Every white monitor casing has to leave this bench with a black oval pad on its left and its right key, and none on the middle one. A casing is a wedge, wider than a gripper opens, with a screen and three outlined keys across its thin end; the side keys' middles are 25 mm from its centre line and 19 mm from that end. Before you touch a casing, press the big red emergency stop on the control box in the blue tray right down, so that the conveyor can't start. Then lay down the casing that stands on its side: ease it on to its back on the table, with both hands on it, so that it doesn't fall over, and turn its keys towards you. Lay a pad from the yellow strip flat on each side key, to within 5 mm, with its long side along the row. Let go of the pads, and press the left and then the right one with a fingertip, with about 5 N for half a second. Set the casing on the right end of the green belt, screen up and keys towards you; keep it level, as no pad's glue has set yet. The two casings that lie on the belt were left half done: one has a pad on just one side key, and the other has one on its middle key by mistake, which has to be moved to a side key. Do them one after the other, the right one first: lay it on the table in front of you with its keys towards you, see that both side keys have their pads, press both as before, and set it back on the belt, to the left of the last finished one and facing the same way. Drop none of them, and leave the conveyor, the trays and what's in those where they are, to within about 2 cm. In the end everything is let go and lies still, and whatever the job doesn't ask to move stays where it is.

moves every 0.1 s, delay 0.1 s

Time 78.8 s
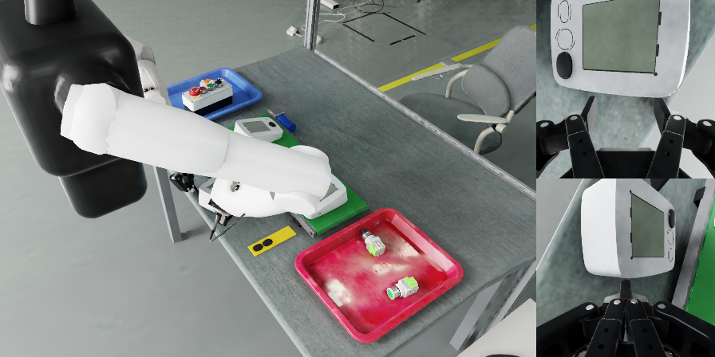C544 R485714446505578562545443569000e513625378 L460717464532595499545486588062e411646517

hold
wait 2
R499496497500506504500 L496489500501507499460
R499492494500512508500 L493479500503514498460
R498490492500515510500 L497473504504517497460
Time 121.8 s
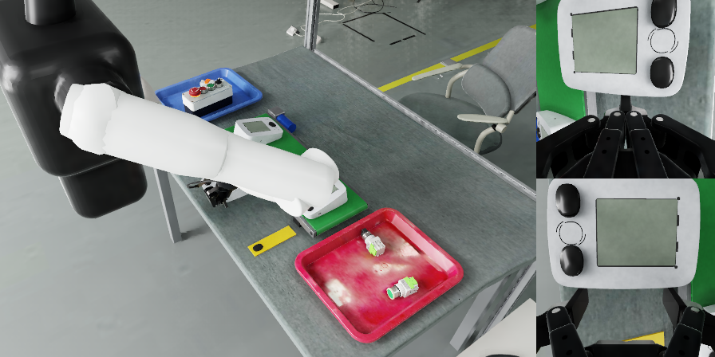C544 R487705440509594534585475547078e514622375 L469700463559581506570445545000e399654512

R522496520502498501500 L529496505497501498500
R530494524503498500500 L537493509498501498500
R530494524503498500500 L537493508
R522495520 L529494504498500497500
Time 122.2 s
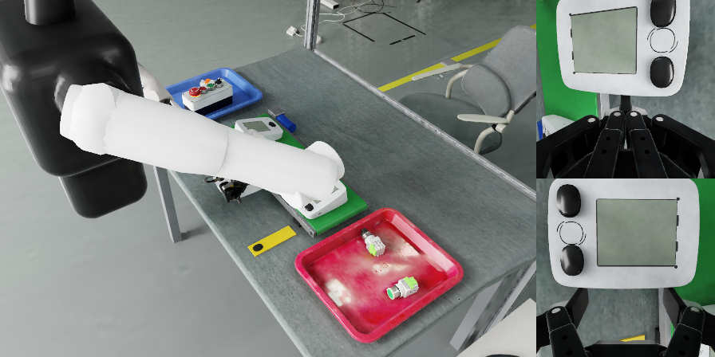C544 R497705446508594535584475548078e516620376 L478701468558581505571446546000e403652513

R521495520 L529494505498500497500
R524496521 L532496506
R521495520 L528494505
R520495520 L528494505
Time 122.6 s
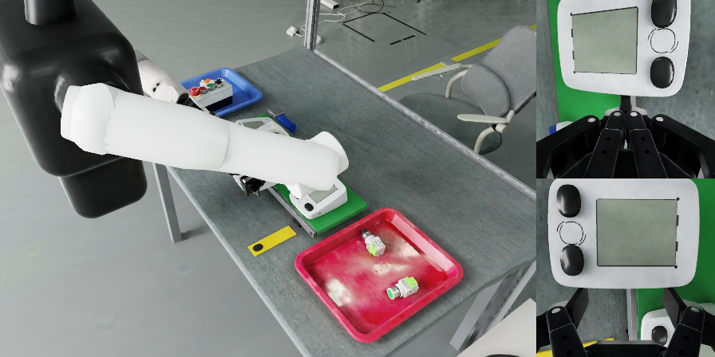C544 R508705451508593535584475548078e516617379 L489701474559580506570445547000e410649513

R525496522501498501500 L532495506498500499500
R521495520 L528494504
R520495519e498502510 L528494504
R523496521502498501500e497503512 L531496506
